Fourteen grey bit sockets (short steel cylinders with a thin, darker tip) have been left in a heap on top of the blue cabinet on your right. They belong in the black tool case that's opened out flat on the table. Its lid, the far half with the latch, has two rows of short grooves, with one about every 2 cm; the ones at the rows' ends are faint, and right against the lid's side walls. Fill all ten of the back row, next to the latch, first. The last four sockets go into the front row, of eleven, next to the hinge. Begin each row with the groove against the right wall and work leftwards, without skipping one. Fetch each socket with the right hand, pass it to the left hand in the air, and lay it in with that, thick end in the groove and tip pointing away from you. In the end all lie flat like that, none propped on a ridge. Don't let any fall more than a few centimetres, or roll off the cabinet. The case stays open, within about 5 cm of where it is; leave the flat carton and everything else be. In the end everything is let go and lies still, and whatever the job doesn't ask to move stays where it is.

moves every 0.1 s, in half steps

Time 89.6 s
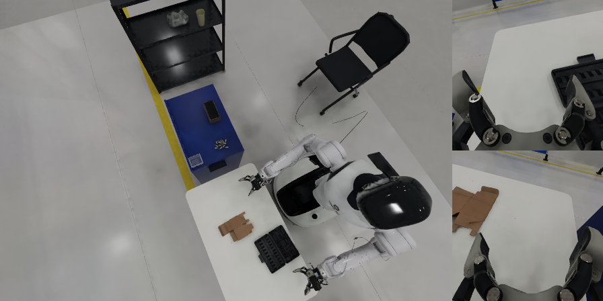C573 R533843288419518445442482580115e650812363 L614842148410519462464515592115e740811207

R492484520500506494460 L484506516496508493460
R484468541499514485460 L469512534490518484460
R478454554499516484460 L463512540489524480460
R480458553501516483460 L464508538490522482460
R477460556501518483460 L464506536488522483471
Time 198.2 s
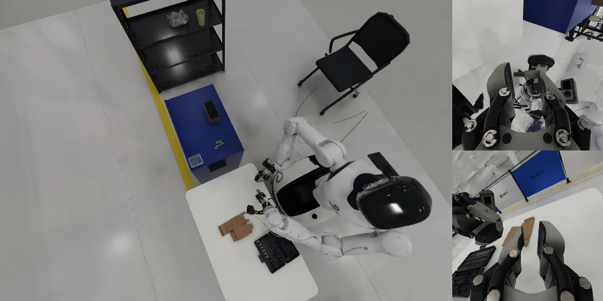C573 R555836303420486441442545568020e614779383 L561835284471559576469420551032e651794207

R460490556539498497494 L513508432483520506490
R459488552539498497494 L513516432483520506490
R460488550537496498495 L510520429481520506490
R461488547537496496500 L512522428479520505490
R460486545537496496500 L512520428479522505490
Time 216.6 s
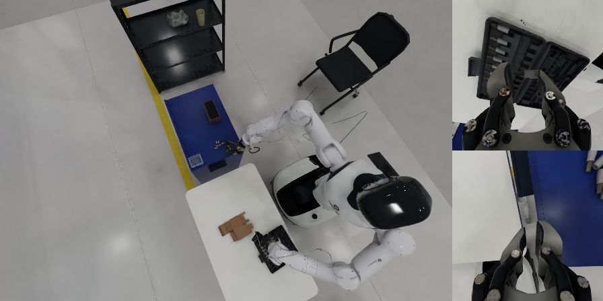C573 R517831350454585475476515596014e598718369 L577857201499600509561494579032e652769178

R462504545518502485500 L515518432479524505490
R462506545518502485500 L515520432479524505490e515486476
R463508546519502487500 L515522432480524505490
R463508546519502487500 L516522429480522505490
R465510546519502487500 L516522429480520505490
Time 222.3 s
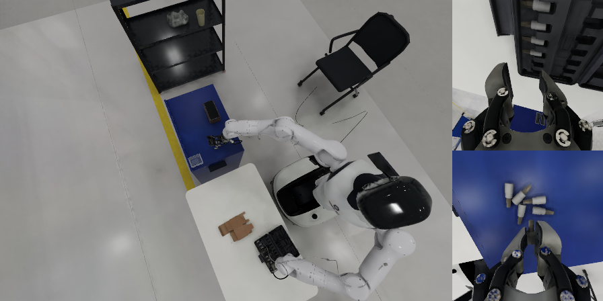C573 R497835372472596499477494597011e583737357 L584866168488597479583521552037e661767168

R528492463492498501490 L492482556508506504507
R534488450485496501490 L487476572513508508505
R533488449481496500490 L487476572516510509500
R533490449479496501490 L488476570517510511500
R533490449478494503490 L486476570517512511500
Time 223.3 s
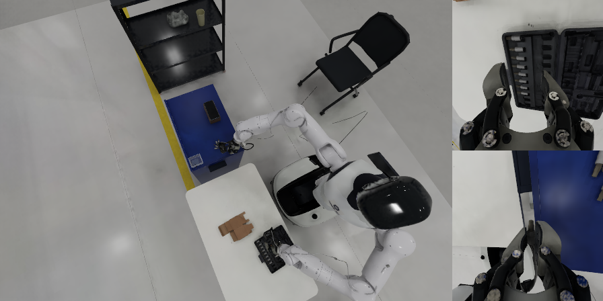C573 R515833349472590466469525592011e595728372 L578854202470595511588523542042e665766165

R533494447475494502490 L491478573521514512500
R536496450475494502490 L490478571519512513500
R534496450473494503490 L490480571519512513500
R534498452473494503490 L490480571521514512500
R534500452475494500490 L490478571521514512500
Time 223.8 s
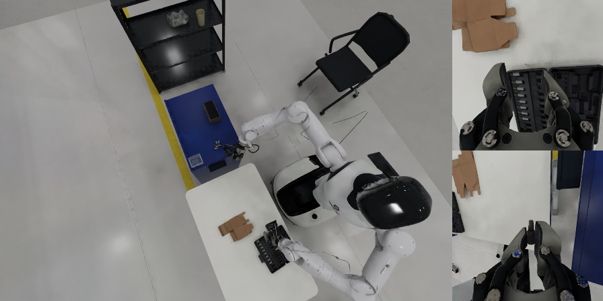C573 R524832336474580445464544582011e600731378 L574848220462587531589526537042e666768165

R536500452475494500490 L491478573521514512500e504524505
R534500450473496503490e516526522 L492478575522514514500e503528508
R534502452475496502490e516528522 L492478575522514514500
R536502450473494501490 L491478573521514512500
R534500452473494501490 L491478573521512512500
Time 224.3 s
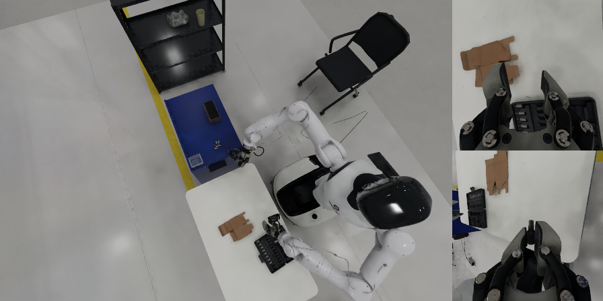C573 R533833324476565428459561568011e604737383 L572841238457575551590531531042e665772167

R535504454475494500490 L490480571521512512500
R535504454477494501490 L490480571519512513500
R534504452475496502490 L490480571519512513500
R536502452475496502490 L488480572519512513500
R536504452477494500490 L488482570518512511500
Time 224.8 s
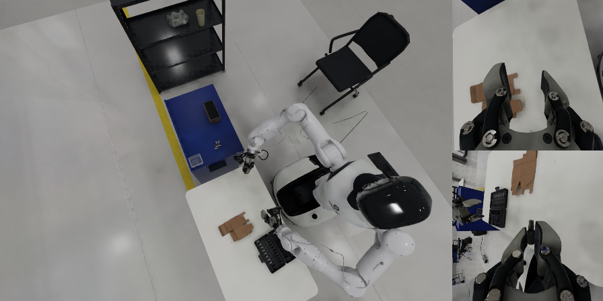C573 R542834312480548415455573552011e606746386 L569835256457559568590536526042e662777172

R536504452477494500490 L486484570518512511500e484534533
R534502452477496501490 L486484570518512511500e485536537
R534502452477496501490 L487486572518510509500
R534500452477496501490 L487488572518510509500
R520498472485498501490 L491496543511506507500
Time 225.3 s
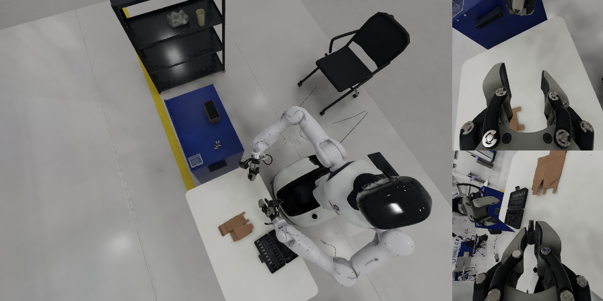C573 R551835300484531406453581535011e609758388 L566830273459545580589540523042e657783180

R517498475489498499490 L491500537508504504500
R516498473488498502490 L488500540508504506500
R521500469487498500490 L491500549510506505500
R511498482492500501490 L496506527505504502500
R508498487 L494508519
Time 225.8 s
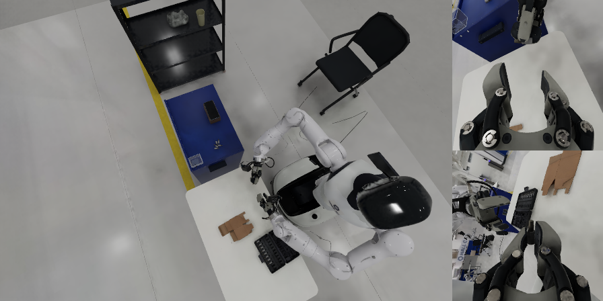C573 R555835295485524404452583528011e612764388 L563830281461538584588542522042e654785186

R508498487496500501490 L492508520
R510500486 L493508523503502501500
R509500489496500499490 L496508518
R507500489 L494510515
R507500489 L495508516
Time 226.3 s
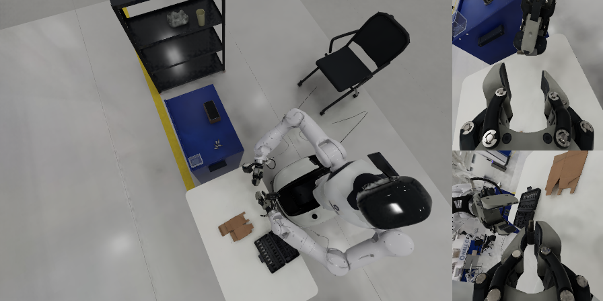C573 R558835292485522403452584526011e612766388 L562831285461537584588542522042e652785190

R505498490496500501490 L497506516
R505498490e511516501 L497506516503500501500
R502500495 L499506511
L502506506
L501504502
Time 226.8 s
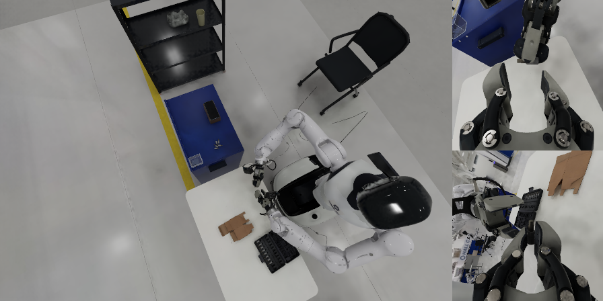C573 R558835290485520403452584525011e614768388 L561832287461536585588542523042e651786193

hold
L501502502
L503502501
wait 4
L496504512
L492508520
L491510522
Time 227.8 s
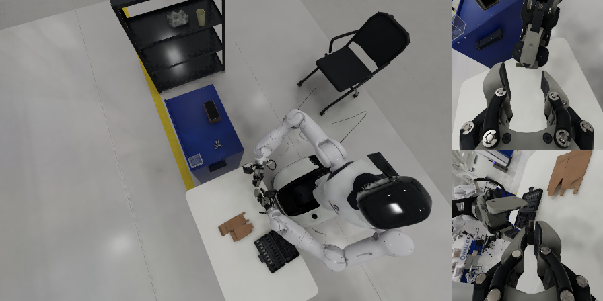C573 R559835290485520403452584525011e614768388 L560833290461536585588542522042e650786195

L493510515
L493506511
L495506510
L493506511
L495506510
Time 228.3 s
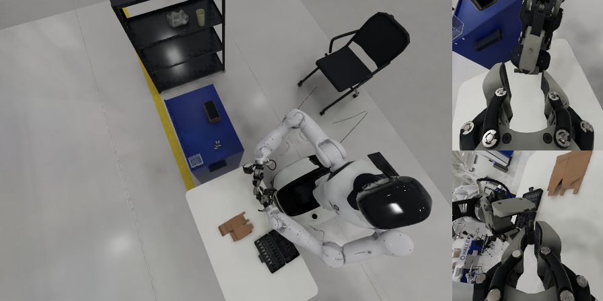C573 R559835290485520403452584525011e614768388 L559834293461536585588542523042e649787199

L494504508
L496504508
L498502505499500498478
L499500503499500498478
L497500499500500500485
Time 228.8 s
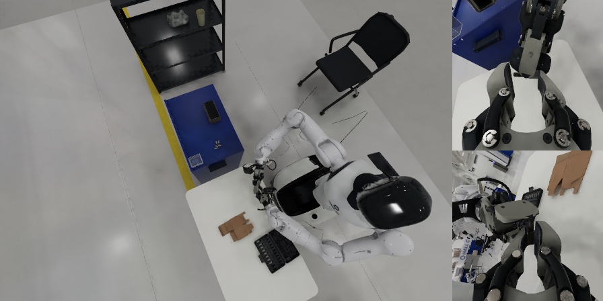C573 R559835290485520403452584525011e614768388 L558835294461536585588542522032e648787200

L497500499500500500490
L499500498500500500490
L499500498500500500490
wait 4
R500498500500500500514
R500500500500500500509
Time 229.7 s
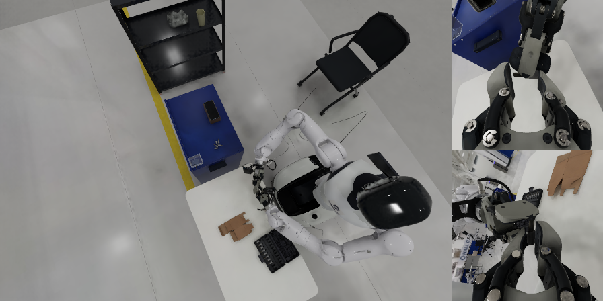C573 R558835290485520403452584525016e614768388 L558835294461536585588542522032e648787201

R500500500500498500507
hold
hold
hold
R503498514
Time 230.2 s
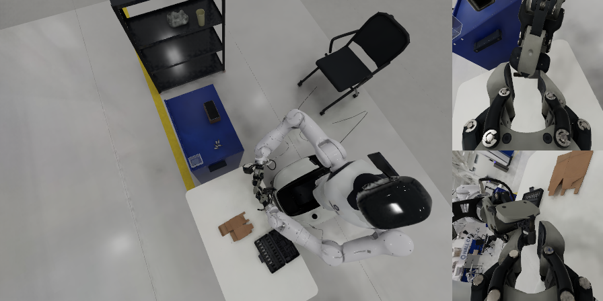C573 R559835290486520403452584524019e613768388 L558835294461536585588542522032e649787200

R505494526
R498496539506496498500 L509492478497498499490
R492496545510492499500 L519486456
R478498548515488499500 L519492437492496496490
R474500547519484500500 L520502434489494493490
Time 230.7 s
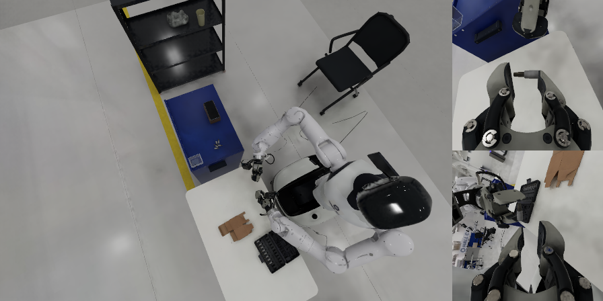C573 R557834300493527404451583527019e611761388 L561834284460541582588541523032e652786191

R462494543520484502494 L517506433487492492490
R457490540520484504494 L515510433487490492490
R454488539518486504500 L513512434484490491490
R453488537519486506500 L515514433484490491490
R453488537521488506500 L513512434484492491490e527498468
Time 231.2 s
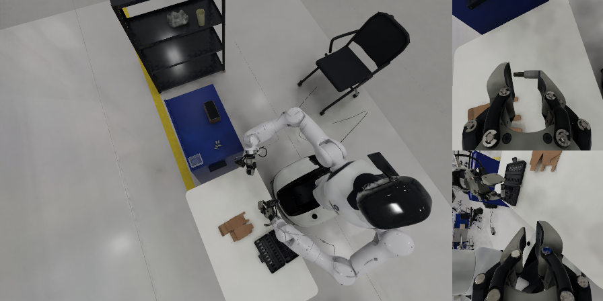C573 R549834311507545411446576535014e609764387 L565838267457555572590537525032e658783180

R453488535522490507500 L515516433484490491490e528500469
R453488535520492508500e494530487 L513516434484488491490
R455488536520494508500e491528486 L515518433483490489490
R455488536520496510500 L513514434483490489490
R455490536522498509500 L513516434482490489490
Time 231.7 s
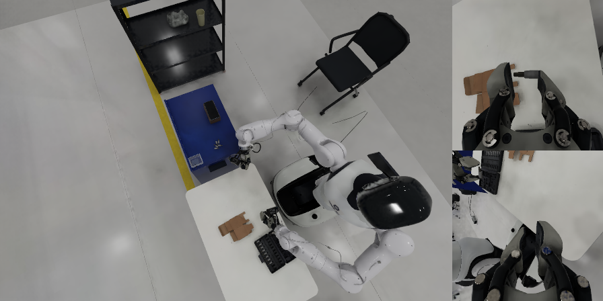C573 R539833321509563423439565545014e607769384 L568843249457569558590532529032e663781173

R457490536522500509500 L515516433482490489490
R459492535522502509500 L515516433482488489490
R460492537522504509500 L517516431481488487490
R460492537522506509500 L515516433481490487490
R459492539523510511500 L515516432481490487490e513500489
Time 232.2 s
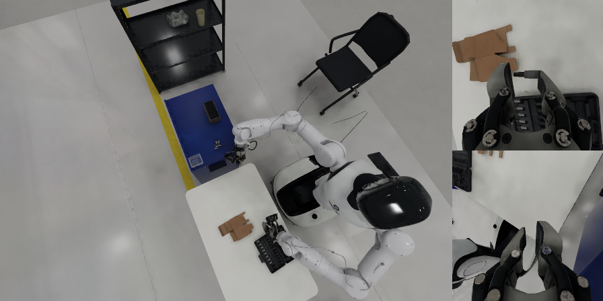C573 R528832331501578437436549560014e605768383 L572847231460582541590528532032e666777168

R459494539525512511500 L515518432482488489490e514502491
R462494538524512509500 L514518436482488489490
R463494534522514509500 L516518435481488487490
R463494534520516510500e496482501 L513516432481488487490
R467496532522516507500 L513518428482488489490
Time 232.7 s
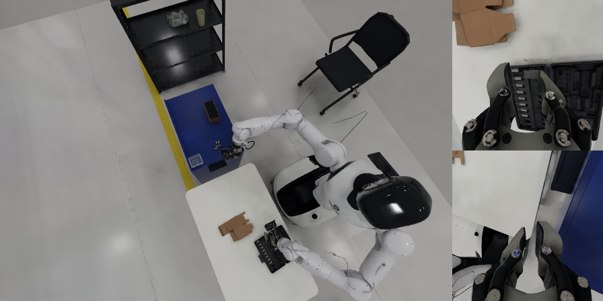C573 R519832342487589456443529577014e604765383 L575852214465591523589525538032e668776167

R467498534521518506500 L516518429482488489490
R466498531519520506500 L516518429481488487490
R470502529518520504500 L514518430481488487490
R469500526518520504500 L514518430482490489490e501506502
R469500526516522503500 L515518432482490489490e501508504
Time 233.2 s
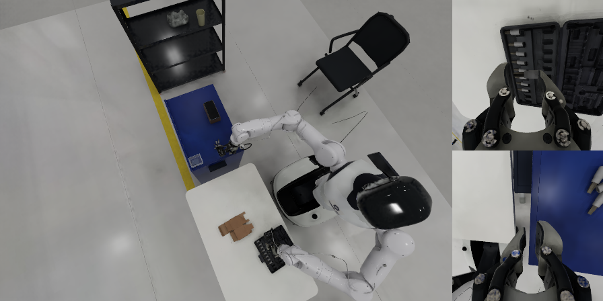C573 R510832351476594476458512590014e602766381 L579856196473596504588523542032e668775166

R469500527516522503500 L515520432483488489490
R472502529516522503500 L515522433483488489490
R471504527515524501500 L516524435483490489490
R471504527515524499500 L515522433483490489490
R470504525515524499500 L515522432483490489490
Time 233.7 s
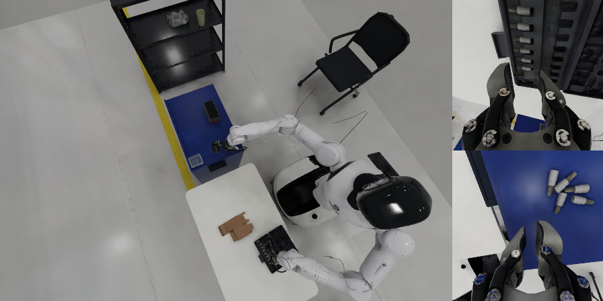C573 R503833359472596497478497598014e598770376 L583862179483598488585521547032e667775167

R472502522513522500500 L513522439484492491490
R477502519511518501500e477498476 L512520447487494494490
R480502515508516499500e480494479 L511518458490494495490
R489500510504510501500 L507512477494496496490
R490500508 L507512485
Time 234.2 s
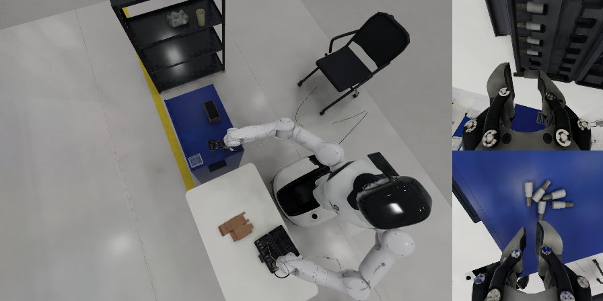C573 R498834364472596508491489599014e593771371 L585865168488597479584522550032e666776168

R491502510502504499500 L507512483497500497490
R489502510502506499500 L508512480
R491502505 L506512485
R494502506502504499500 L504510488499498498490
R494502506 L508510487
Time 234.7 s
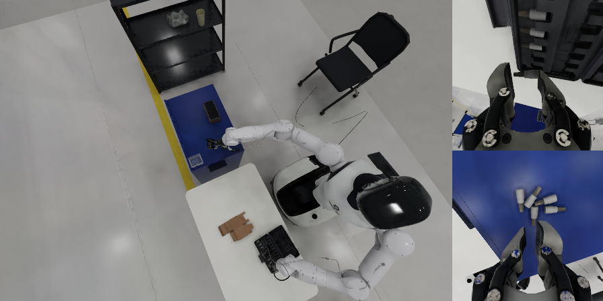C573 R496835366472595511495487599014e591771368 L586867164489597477584522550032e666776168

R493502504 L507510489497498497490
R494500506502504499500 L507510489
R497500503 L504508494
Re496490499 L504506499
Re499490503 L503504501
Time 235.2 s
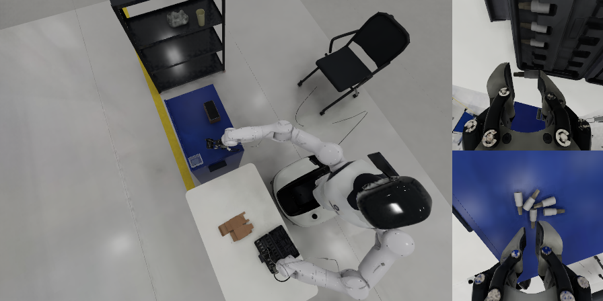C573 R495835367473596512496487599014e590770367 L586868162490596475583522551032e666776168

R499496504 L503504501
L503502501
L501502502
L501502502
hold
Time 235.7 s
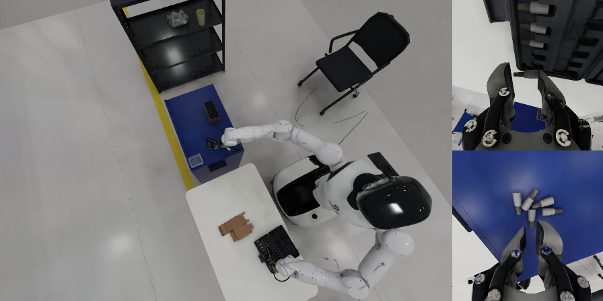C573 R495835367473595512496486599014e590770367 L586868162490596475584521550032e666777168

hold
hold
hold
R493522504 L502516499
R486544509 L504534499500502500490
R489546504 L504534501
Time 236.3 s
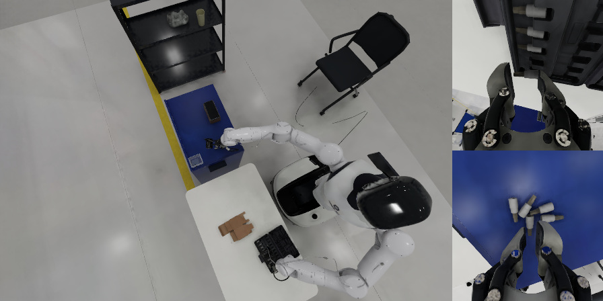C573 R493840368473595512496486599014e589771364 L587872162490596476584521550032e666778169

R492534501 L502526499
R494522500 L498516501
R496516499 L498512501
R497506499 L498506501
hold
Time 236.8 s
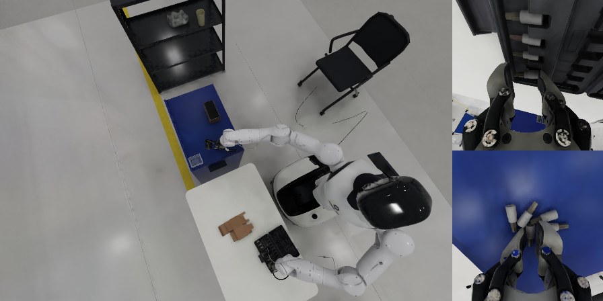C573 R493844369473596512497486599014e587773361 L587876162491597476584521550032e665779171

R497500499500498500493 L499500498500500500514
R497500499500498500493 L497500499500500500505
hold
hold
hold
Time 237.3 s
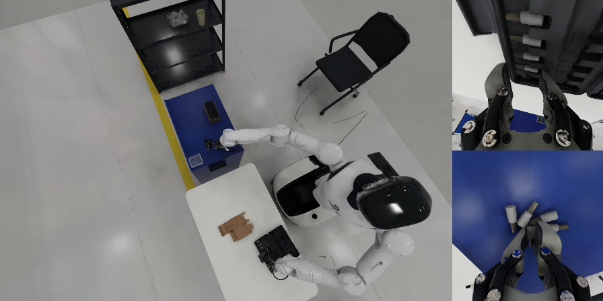C573 R492844369473596512496487599011e587772361 L587876162491597476584521550037e665779171

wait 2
R500488500 L500486500
R500476500 L500474500
R500456500 L499456498
R500444500 L497444499
R498460501 L496460499
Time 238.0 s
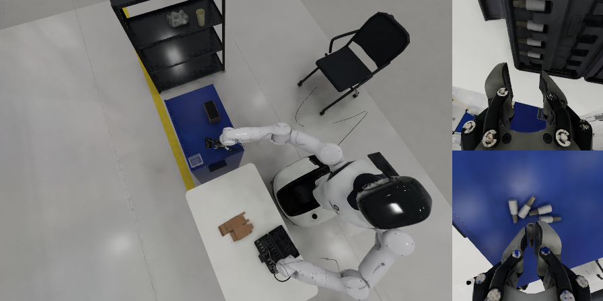C573 R492836369473596512496486599011e588770363 L587868162491596475584521550037e666776168

R498484501 L496484501
hold
hold
hold
hold
R514494485495500504490 L494490527504494501506
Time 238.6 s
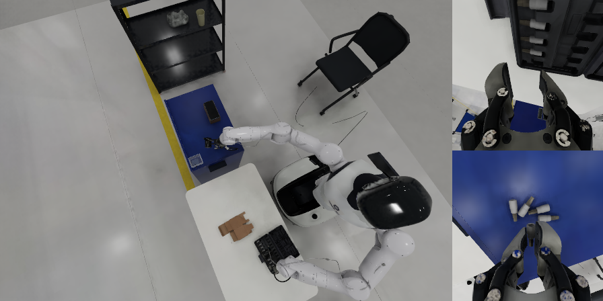C573 R493835368472595511496487599011e589769365 L587866163491597476584521551038e666776168

R529492467492500509490 L489480554510490499506
R538494462492496513490 L483476573514486497505
R540498461488494515490 L482474572516484499500
R540500463486496515490 L482474570518482498500
R543500464487496517490 L483474567518480496500
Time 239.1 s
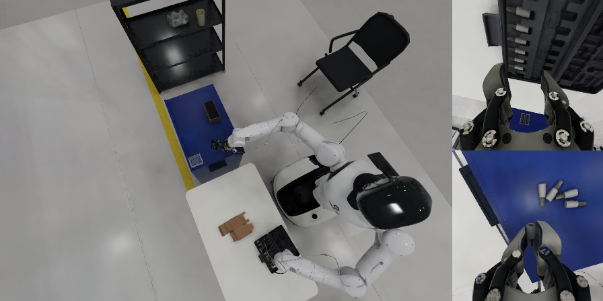C573 R500832357459591498496500600011e600765379 L584861180497599488576510564042e662776171

R544504462487496517490 L481474568520478497500
R545504466487496517490 L482474565520476497500
R545506466485496518490 L484474565520476495500e474484517
R544508468486496520490 L483474569521478495500e474480517
R547512465485496518490 L481474563520478497500
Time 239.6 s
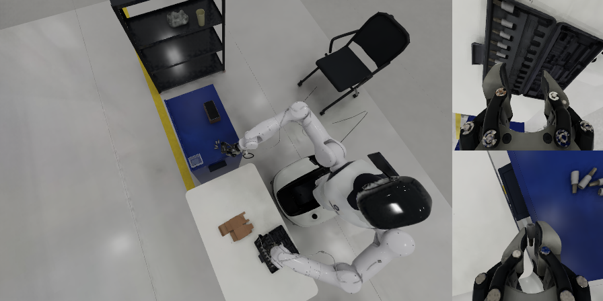C573 R508831346442580483492515599011e609746388 L581855197501600507561493579042e656774176

R547512465485496518490 L483476563520476495500
R545508464484496520490 L485474567521474495500
R544508462481496519490 L486476570524474496500
R541508461481496519490 L485478568524476496500e487488511
R540504461482498521490 L485478568523476494500e485484511
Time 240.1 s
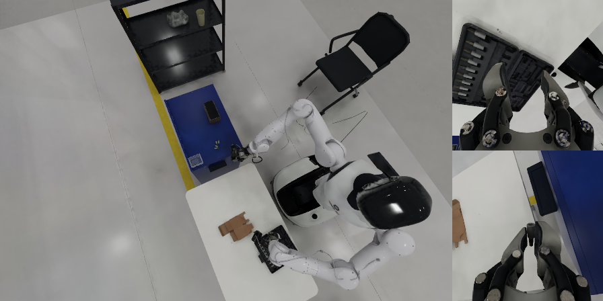C573 R518831336429563469485529595011e611738388 L578849215502596528541473587042e653774180

R540506461480498522490 L483476563521474495500
R540508461479496520490 L484476565521474495500
R541512461481496519490 L485476568524474496500
R541512459481498519490 L484476571524474496500
R543514458479498520490 L485476568524476496500e496504508
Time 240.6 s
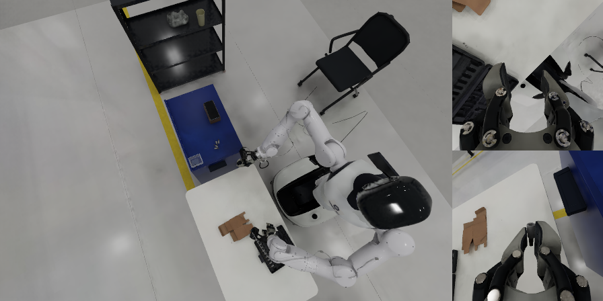C573 R526831325419540458475541588011e610743388 L574843231497588547519454587042e651775182

R543514458479496520490 L487476572526476495500e496504508
R543514460479496520490 L487478568521476495500
R540512461479498520490 L485478568521476495500
R540514463479498520490 L487476572524476496500
R540514461479498520490 L487476572524476496500
